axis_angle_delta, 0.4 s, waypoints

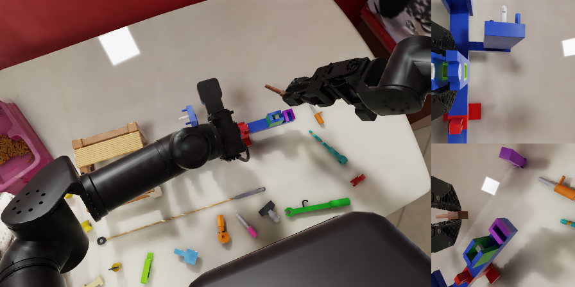R 428 -266 131, 37 34 -86, -68 74 0, 11. L 385 -50 89, 26 -1 -96, -3 -100 0, 36. Camera 168 29 942, 23 -8 -97, -33 -94 0

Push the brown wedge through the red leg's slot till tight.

right position: -10.0 8.6 0.8; rotation: 0.02 -0.05 -1.00 28.2; gripper: 0.0
left position: 0.0 0.0 0.0; gripper: 0.0
